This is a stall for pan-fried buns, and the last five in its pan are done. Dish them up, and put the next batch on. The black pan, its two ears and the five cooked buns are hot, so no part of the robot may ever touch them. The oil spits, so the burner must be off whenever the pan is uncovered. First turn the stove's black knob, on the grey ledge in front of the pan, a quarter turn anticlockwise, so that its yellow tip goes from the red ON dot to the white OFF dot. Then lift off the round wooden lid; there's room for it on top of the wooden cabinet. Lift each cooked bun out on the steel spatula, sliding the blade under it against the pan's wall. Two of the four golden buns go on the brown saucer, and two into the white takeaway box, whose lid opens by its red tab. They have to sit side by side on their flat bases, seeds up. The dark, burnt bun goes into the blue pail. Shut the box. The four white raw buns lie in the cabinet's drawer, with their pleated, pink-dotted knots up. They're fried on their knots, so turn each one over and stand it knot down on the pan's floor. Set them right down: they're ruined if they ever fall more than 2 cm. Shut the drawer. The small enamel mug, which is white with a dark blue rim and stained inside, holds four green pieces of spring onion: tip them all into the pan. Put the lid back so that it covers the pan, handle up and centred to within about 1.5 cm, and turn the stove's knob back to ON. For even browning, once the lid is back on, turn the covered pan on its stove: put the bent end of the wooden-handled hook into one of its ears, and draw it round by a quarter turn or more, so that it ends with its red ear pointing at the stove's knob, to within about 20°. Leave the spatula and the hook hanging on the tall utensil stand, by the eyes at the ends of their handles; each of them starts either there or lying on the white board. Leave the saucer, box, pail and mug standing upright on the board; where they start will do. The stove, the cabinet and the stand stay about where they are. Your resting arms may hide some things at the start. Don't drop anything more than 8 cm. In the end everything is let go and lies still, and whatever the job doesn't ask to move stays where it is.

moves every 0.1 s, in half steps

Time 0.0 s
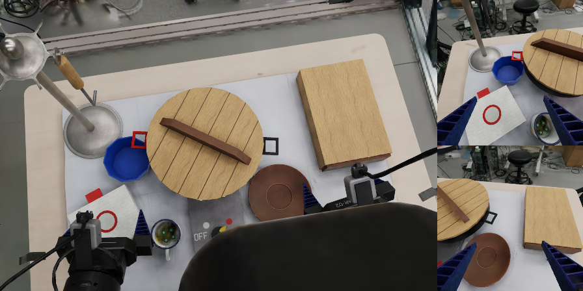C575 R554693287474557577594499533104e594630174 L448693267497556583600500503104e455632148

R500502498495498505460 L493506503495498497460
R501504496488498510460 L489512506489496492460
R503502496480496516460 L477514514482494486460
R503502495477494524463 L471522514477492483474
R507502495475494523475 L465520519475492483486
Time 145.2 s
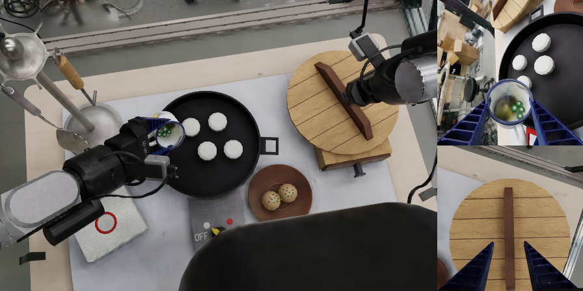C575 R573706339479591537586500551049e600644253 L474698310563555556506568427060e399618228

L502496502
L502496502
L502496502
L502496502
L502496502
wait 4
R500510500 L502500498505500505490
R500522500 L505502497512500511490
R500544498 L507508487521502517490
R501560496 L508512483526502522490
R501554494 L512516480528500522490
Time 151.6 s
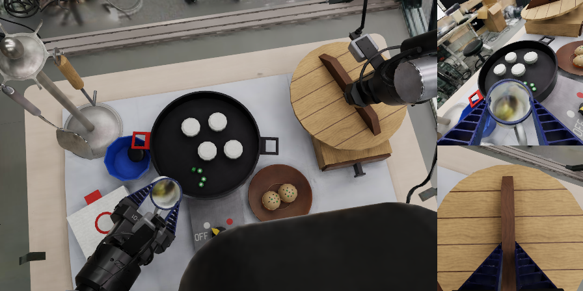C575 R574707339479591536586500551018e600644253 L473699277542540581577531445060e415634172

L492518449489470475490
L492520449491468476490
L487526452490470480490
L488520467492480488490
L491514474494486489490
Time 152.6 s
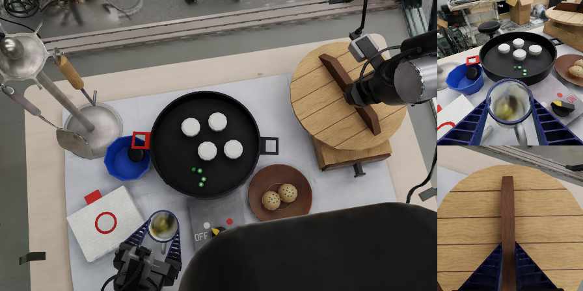C575 R574707339479591536586500551018e600644253 L471705262524540588596505471060e454633149

L498506491496496497490
L502504490499496494490
L500504488499494494490
L497508487497492495490
L500504492497494495490
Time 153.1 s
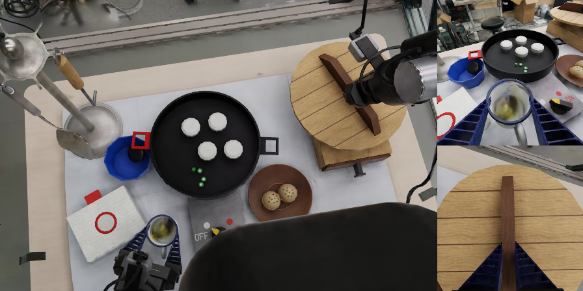C575 R574707339479591536586500551018e600644253 L471706260522541589597501476060e458632148

L501502494
hold
hold
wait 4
R479500494500496500490 L500514500
R460500488500494500490 L500528500
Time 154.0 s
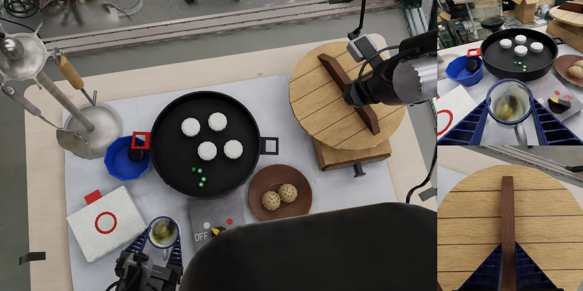C575 R571707339479591536585500552018e599644253 L471708259522541589597500476060e459633148

R437502477500490502490 L496544501
R430502473500486502490 L496552501
R430502473500486500490 L496554499
R430502475500486500490 L496546499e494524521
R428502475500486500490 L496538499e484520517
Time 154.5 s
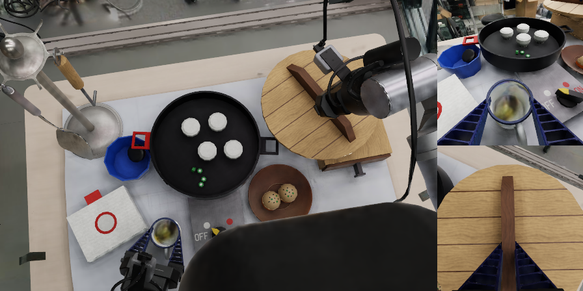C575 R555707333474591533579500561018e595647252 L471719260521541589597500477060e463639153

R428500475500486500490 L500536498
R427498477500486500490 L502524498
R427500477500486500490 L498514502
R427500477500486500490 L498508502
R428500475500488500490 L496506501500500500521e481502502
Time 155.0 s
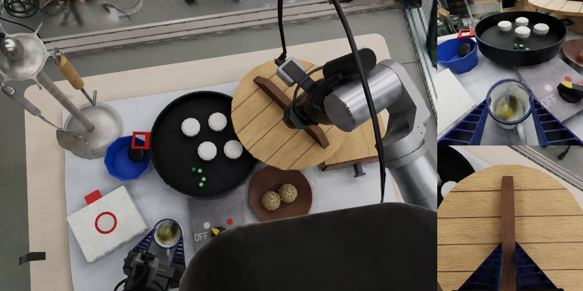C575 R537707327470591530571500570018e588650252 L471723260522541589597500476061e462641156

R428498475500488500490 L496504499500500500521e478500499
R426498475500486500490 L501504496500502502518
R427498477500486500490
R428500475500486500490
R430500475500486500490
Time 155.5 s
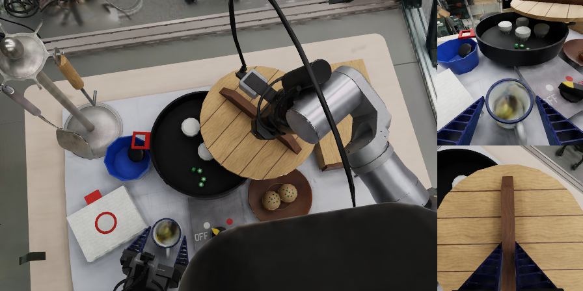C575 R520707321467590527563500578018e580651254 L471723260522541589597500476080e460640155

R430502475498486500490 L495490483e482486486
R428500475498486500490 L493478466e479470471
R430500475500488500490e473492523 L492472458
R430502475500488500490e476488526 L493458466496500497460
R430504475500486498490 L491446474495500495460
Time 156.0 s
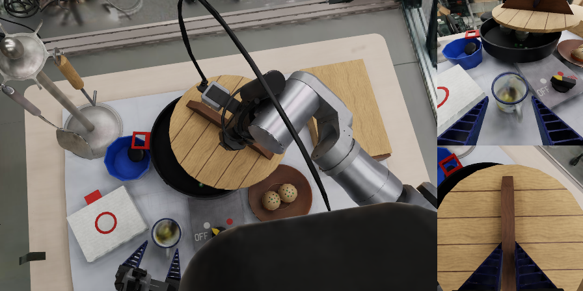C575 R502707315464591523554500584018e573650258 L469717252522542588597499476058e454633149

R435502477500486498490 L496444481497500495467
R441508480500488500490 L500466490486500489486
R450514484500490500490e480488520 L500484498473500480495
R468524487500494500490e494488519 L501486506472500478500
R487528495 L505484507472500478500
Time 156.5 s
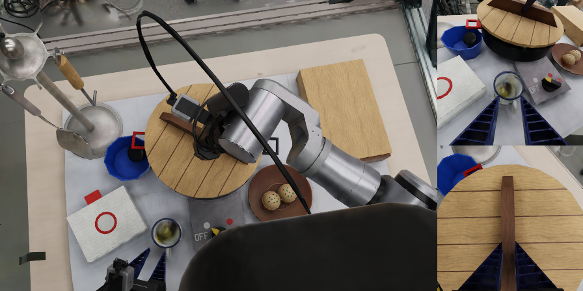C575 R490710311462590520547500588018e567648262 L467711249527555579596480481034e434625149

R500528498 L505486505472502478500
R498520498 L505486505472502478500
R498512498498500498528e505490513 L507490507471500480500
R498506498498500498528e509488518 L513490509471498480500
R500502500500498498522 L518492512471496482500
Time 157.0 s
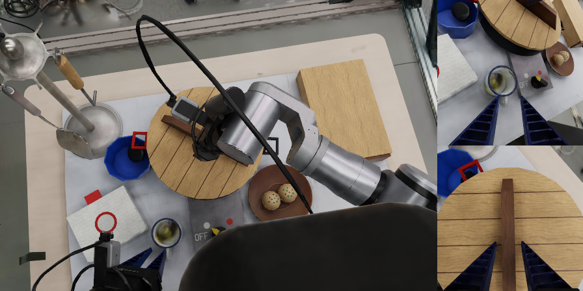C575 R490713311462590520547500588042e568647264 L469710250538569562590458492034e408621166

R503506496 L522494513470494486500
R503486496 L527496516469492490500
R503468496 L533498519469490490500
R495446505502500502500e513480525 L536498522473490492500e502544549
R489434512503500507500e512476529 L536500522476488497500e518554540
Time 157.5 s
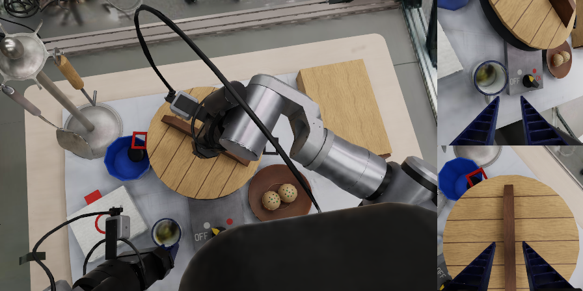C575 R489705311461590520547501588044e569645266 L476711253539581544586451514034e403627183

R491444514505498505500 L532496521482490498500
R481452523506500509500 L533498517482490498500
R473454533507500514500 L535502517478488499500
R470456535507500516500 L533502517480488500500
R478466528505500513500 L533504519479484504500
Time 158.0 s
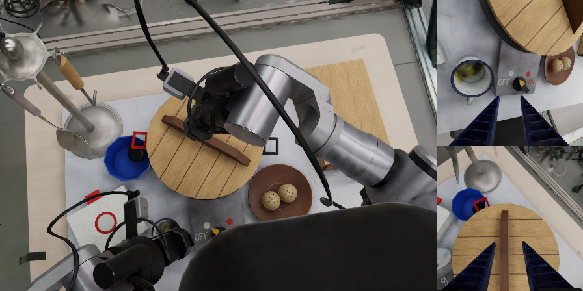C575 R483692318451584525546501589044e570642270 L484711256534588532583456533034e410640193

R483472523506502511500 L538510514474480505500
R491486514 L544508515476478505500
R497498504e504490511 L536512512476476509500
Re506490511 L533514507477476512500
R502504498 L531514506479476514500
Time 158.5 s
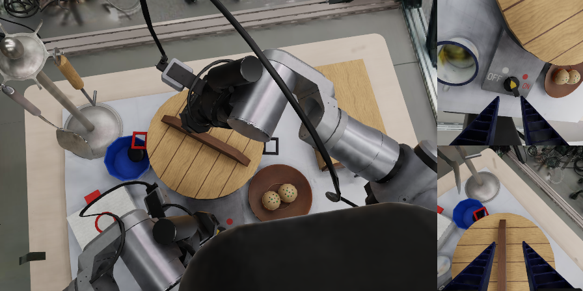C575 R481689321448581527547501588044e571640271 L493714259521596518576472559034e427653206

R500504498 L529516500478474516500
R502504498 L525514499483474515500
R502506498 L515510497490484510500
R502506498 L511508498490488510500
R503504496 L511510498490486510500e520498541
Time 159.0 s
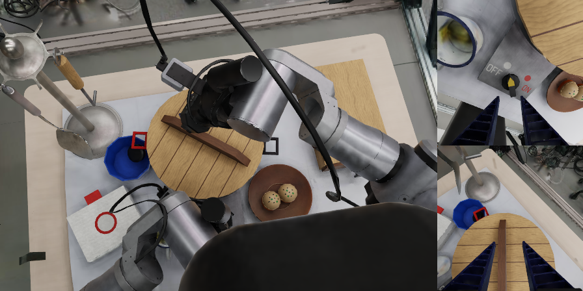C575 R481689321448581527547501588044e571640271 L498717258509599508566489575034e441658214

R503506496 L512508500492488509500e511494545
R501506496 L506508501492492509500
R501506496 L506504499495492505500
R503506496 L506504499495492505500
R502506498 L507506497492490509500e503488544
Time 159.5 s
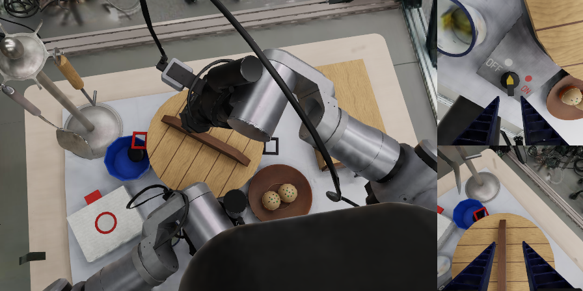C575 R481689321448581527547501588044e571640272 L500719257503600501559497581034e444657221

R501506496e501494506 L508506500493490507500e497484553
R501506496 L499504506
R502504498 L495502503
R502504498
R502504498
R500504498
R500504498
R500504498
R500504498
R500504498
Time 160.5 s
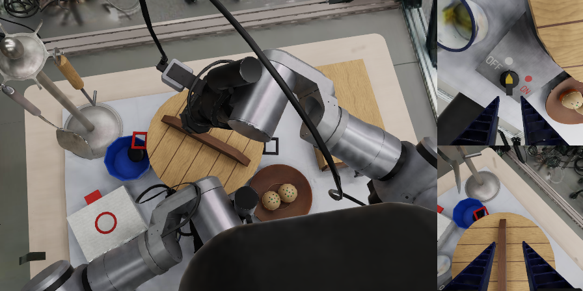C575 R482689321448581527547501588044e572640272 L501719258500600500557500582034e444655227

hold
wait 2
L500508500
L500518500
L498536498e485492513
L496548497e485490515
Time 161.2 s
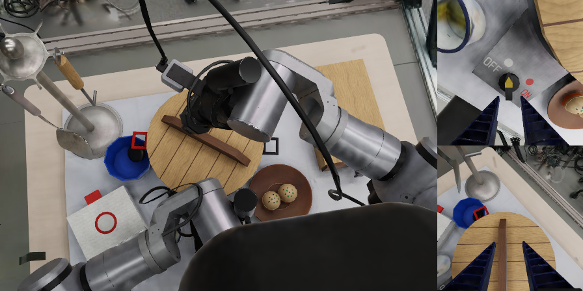C575 R482690321448581527547501588044e572640272 L501724258501600500556500583034e443655227

L494540501
L498528500
L500514500500502500466
L502504498500502500466
L504500499500500500480
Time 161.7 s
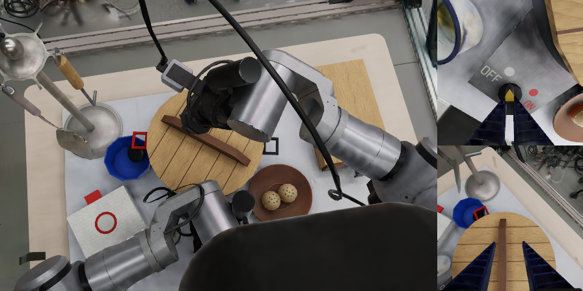C575 R482690321448581527547501588044e572640272 L500729258500600499557501582012e442654228

L504500499500500500489
L504500499500500500489e496496507
L504500499500502498489e496496507
L504500499
L504500499
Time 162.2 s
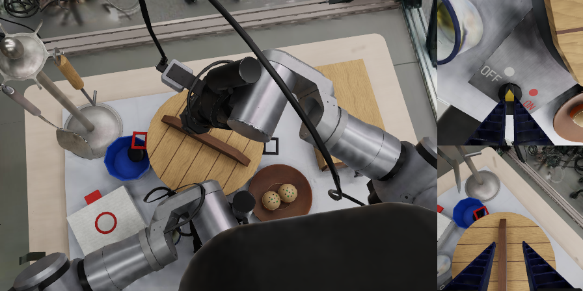C575 R482690321448581527547501588044e572640272 L500729258500600499557501582012e441653230

L504500499
L504500499
L504500499500544500490
L504500499500590500490
L504500499500606500490
L502500498500606500490
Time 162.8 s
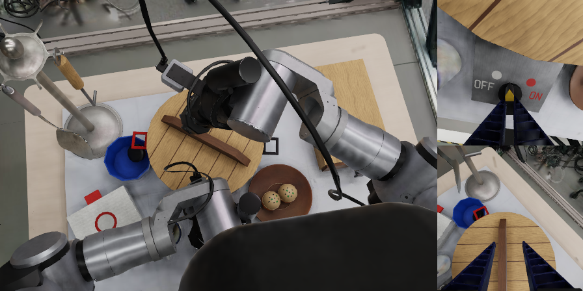C575 R482690321448581527547501588044e572640272 L500729258500600500594500533012e440649238

L502500498500604500490
L502500498500604500490
L502500498500606500490
L500500498500606500490
L500500498500560500519e503492513
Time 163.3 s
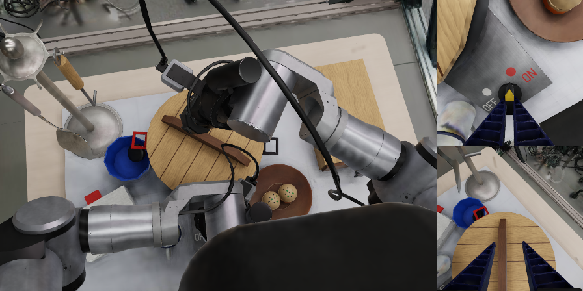C575 R482690321448581527547501588044e572640272 L500729258500600500584500445013e441642248

L500500498500514500519e501504494
L501500496500498500515
L504498501
L504498501
L504498501
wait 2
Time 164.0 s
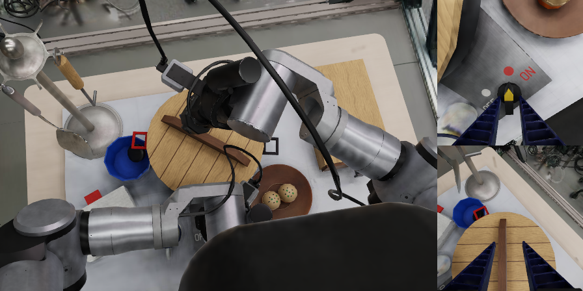C575 R482690321448581527547501588044e572640272 L501729258500600500582500443030e441642248

L500498500
L500476500
L502452500
R490492500501500504500 L492436498
R482484498504500509500 L481432494
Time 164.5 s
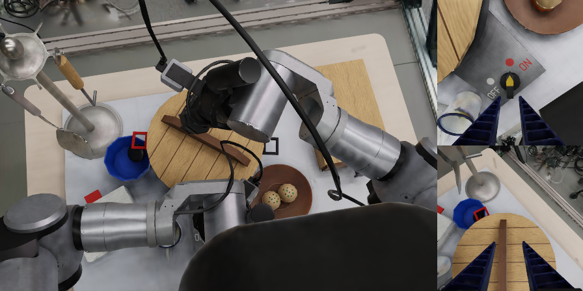C575 R480689321447580528547501588044e572640272 L499720257499600500583500444030e438640249

R480482498504500509500 L483444494
R472474496505500513500 L467464489498498500500
R460462498510500518500 L442480482
R456458495510500520500 L431484478500494502500e433470488
R456460493510498522500 L436484473e435466487
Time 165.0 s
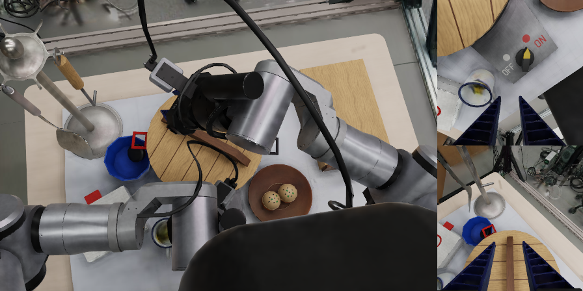C575 R472681320436570533547501588044e571642270 L487712253499600499584500446030e426634248

R458460495510500522500 L434486474498498500500
R460462496510500520500 L432488472498496500500
R474474497505500513500e502500500 L457492481
R474474497505500513500e502500500 L459492481498496500500
R466466497509500516500 L445490481
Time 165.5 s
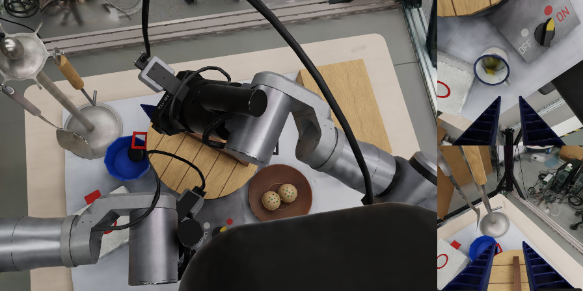C575 R463673320427557538547501588044e571644267 L473710248499600498586500449030e413628241

R456460493510498520500 L430488475498496502500
R473476494505498513500 L459492481
R475476495505500513500 L459492481500496500500
R466468495509500518500 L445488479
R458462494508500520500e493504496 L430488475498496502500
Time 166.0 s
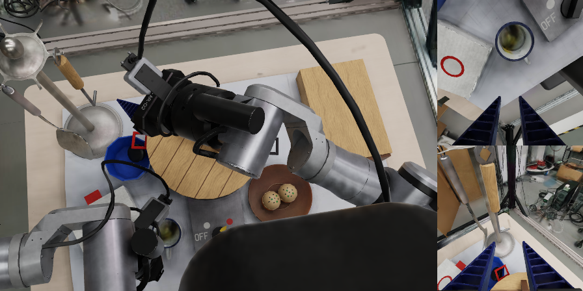C575 R454664319419542541547502588044e569646264 L458707243498600497588500452030e401619232

R474478497506500511500e499496506 L459492483
R476478497506500511500 L460492484500496500500
R474474499507500514500 L455490481500496500500
R470474496505500513500 L449490481
R478482498506500511500 L462492486498498500500
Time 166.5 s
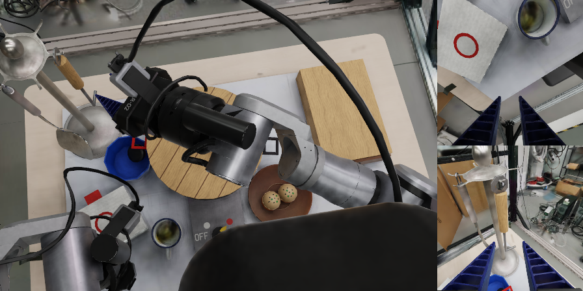C575 R447657318415530544546502589044e566647263 L447705239498600496589500454030e394609224

R484486499504500509500e501496506 L470494488
R488492500503500507500e504492511 L476496489500498500500
R490490500 L482496490
R492492498501500504500 L483496492
R492492498 L487496493500498500500
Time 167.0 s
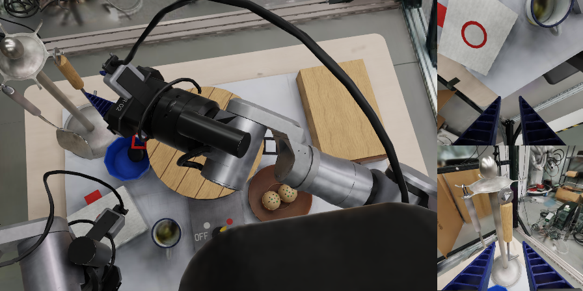C575 R444655318414524544546503589044e565647264 L441704237498600496590500456030e392603219

R496496501501500504500 L489498494
R496494501e504492509 L489498494
R496496501502500502500e505492513 L489498496
R494494499 L489496494
L495498495
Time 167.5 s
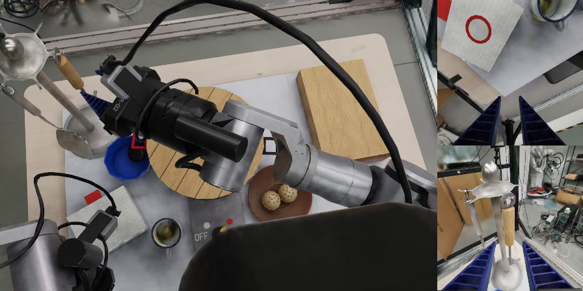C575 R443653318413522544546503589044e565646265 L438704236498600496590500456030e391600217

Le500504492
hold
hold
hold
hold
R491502506
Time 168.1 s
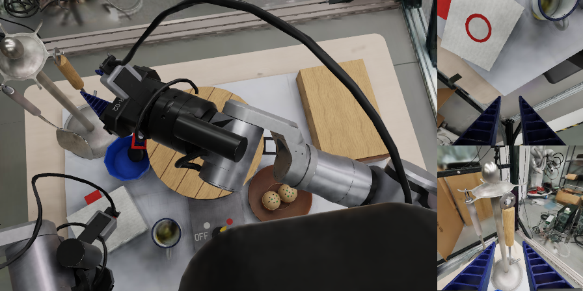C575 R442654318413522544546503589044e565645266 L438704236498600496590500456030e391601216

R480504510500498502500
R461508519500494500500
R452514525500490498500
R459510522500492498500e472460539
R472510519
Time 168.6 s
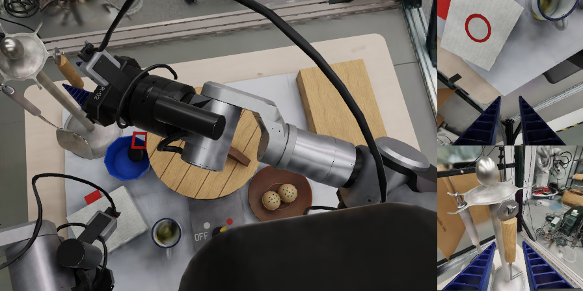C575 R433655322411522540541503591044e558640272 L438704236498600496590500456030e391601216

R486506507500498500460
R496504501500498500460
R500502500500500500469
R502502502500500500480
R502502502500500500480e503496505
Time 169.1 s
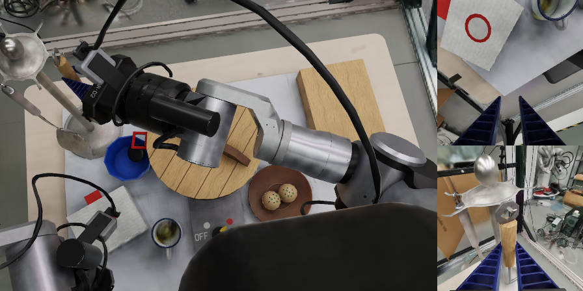C575 R431656323410522539540503591021e557638273 L438704236498600496590500456030e391601216

R502502502500500500480
hold
hold
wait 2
R504496501
R504492501
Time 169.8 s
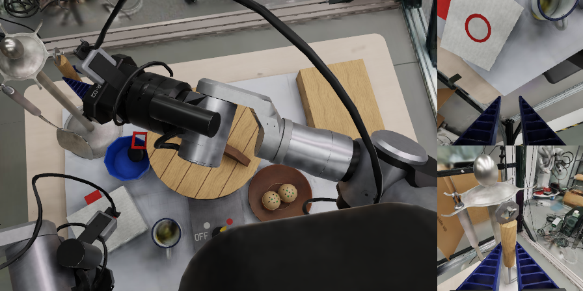C575 R432656323411522539540503591021e558637274 L438704236498600496590500456030e391601216

R516488501
R526484503
R540486504496502499490
R547488501494504499490
R559488500490508498490
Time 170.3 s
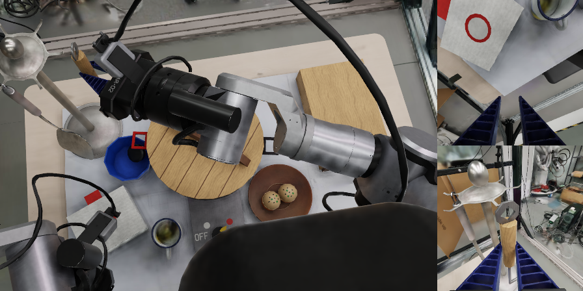C575 R441654324412525540543505590021e566637275 L438704236498600496590500456030e391601216

R567490500484512497490
R551490500488510500490
R551490498488512500490
R564496499483514494490
R571492500483516494490e542496496
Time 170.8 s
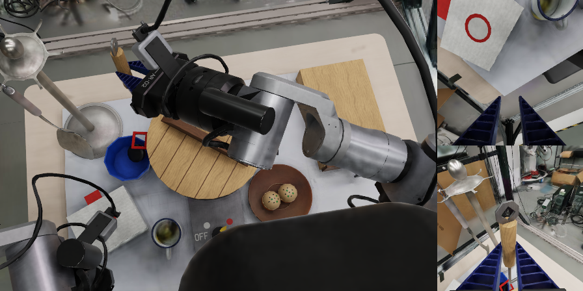C575 R458654325419535547554515583021e576638273 L438704236498600496590500456030e391601216

R569490500484516497490
R570492498482516496490
R569492500480516496490
R569492500483516494490
R571494500483516494490
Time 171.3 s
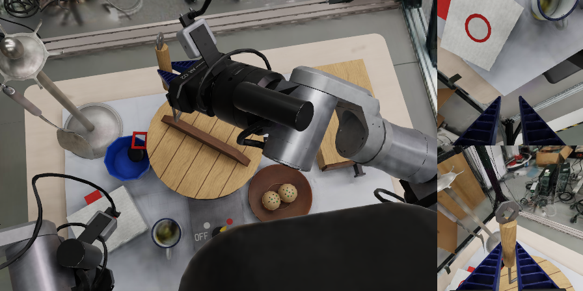C575 R476653325429548551567524570021e585636272 L438704236498600496590500456030e391601216

R569494500482516496490
R569500502482514496490
R569508502482514496490
R565508503484512499490e532500482
R561516502484510501490e533504476
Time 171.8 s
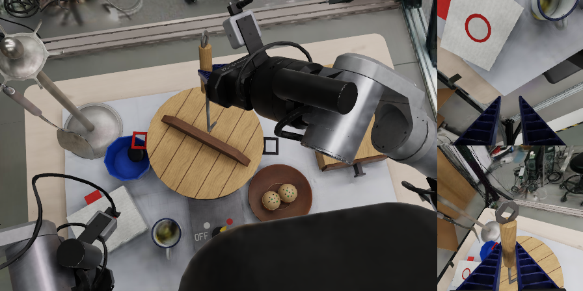C575 R493655325436558551575533557021e594634270 L438704236498600496590500456030e391601216

R564524505484510501490
R560524506486510499490
R556530507487508502490
R556540507485506505490
R558544508485506505490
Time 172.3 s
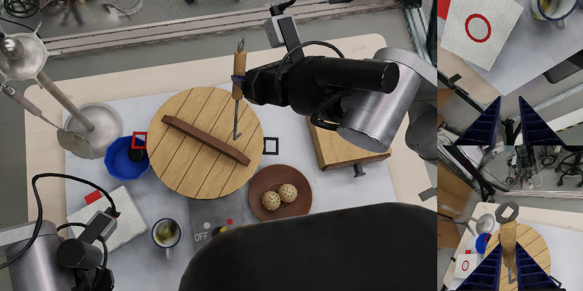C575 R508664327439564547578541547021e604633263 L438704236498600496590500456030e391601216

R551546510487506505490
R547552510487504505490
R551556510486504507490
R533534509493502505490
R531534508493502505490
